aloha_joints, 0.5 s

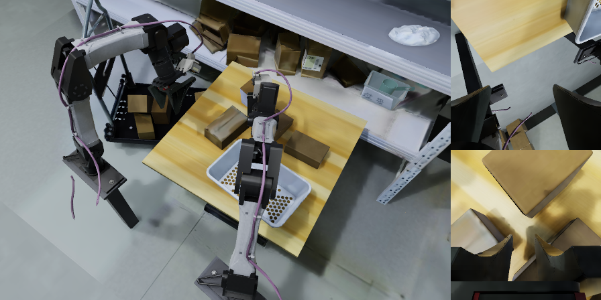R joints 30 131 98 -3 -13 -7, 508 18 66, 57 58 -58, 70 -71 -3, 31. L joints -8 102 93 -83 27 -4, 271 190 182, -8 -45 -89, -5 -89 45, 86. Camera -122 -368 978, 41 34 -85, 64 -77 0
[-0.146, 1.773, 1.631, -1.442, 0.474, -0.072, 0.99, 0.519, 2.292, 1.704, -0.047, -0.226, -0.129, 0.35]

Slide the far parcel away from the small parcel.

[-0.146, 1.773, 1.631, -1.442, 0.474, -0.072, 1.00, 0.465, 1.786, 1.381, -0.221, 0.018, 0.011, 1.00]
